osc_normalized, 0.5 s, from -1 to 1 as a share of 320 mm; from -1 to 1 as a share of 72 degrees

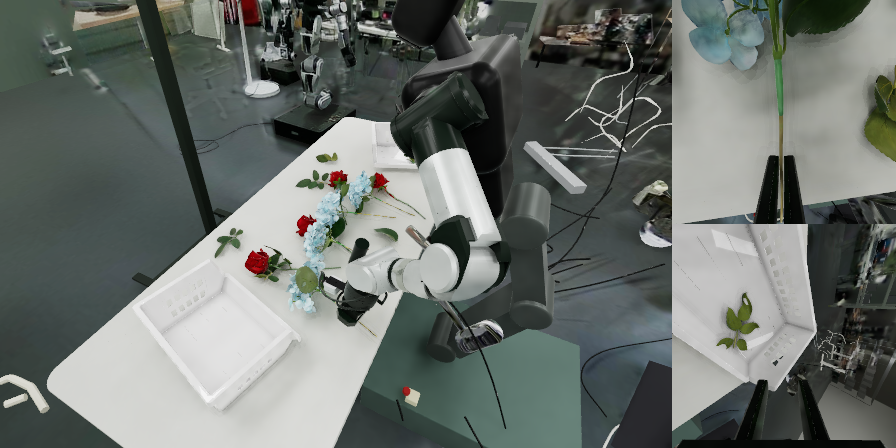R 205 -565 214, -3 -73 -69, -3 -69 73, 31. L 89 334 44, 22 -2 -98, -12 -99 0, 3. Camera -157 845 880, 38 -65 -66, -87 -50 -1

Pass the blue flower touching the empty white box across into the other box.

[0.000, 0.000, 0.000, 0.000, 0.000, 0.000, 0.26, 0.000, -0.002, 0.287, 0.000, 0.000, 0.000, 1.00]
